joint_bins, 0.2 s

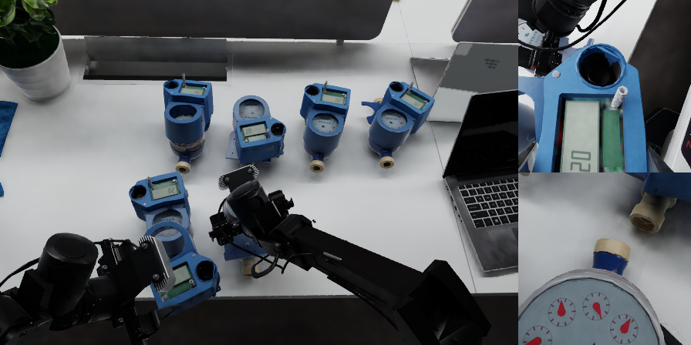R joints 46 109 71 -13 13 14, 371 11 58, 56 28 -78, 44 -90 -1, 78. L joints -35 45 48 -46 17 23, 176 121 201, 35 -65 -67, -89 -45 -3, 69. Camera -1 0 871, 50 -2 -87, 3 -100 4

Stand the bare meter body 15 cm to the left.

128 130 128 122 127 128 168 128 128 128 128 128 128 141
